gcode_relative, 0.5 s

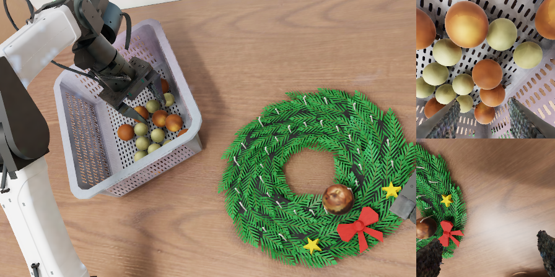R 199 -231 121, 29 11 -95, -45 -86 -24, 92. L 408 291 69, -10 -17 -98, 86 -52 0, 46. Camera -2 -201 699, 43 44 -79, 21 -90 -39

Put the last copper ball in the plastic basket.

T1 G91 G1 X0.0 Y0.0 Z0.0 A0.0 B0.0 C0.0 S92.4
T2 G91 G1 X-0.9 Y10.4 Z55.0 A6.1 B-7.2 C0.1 S74.4
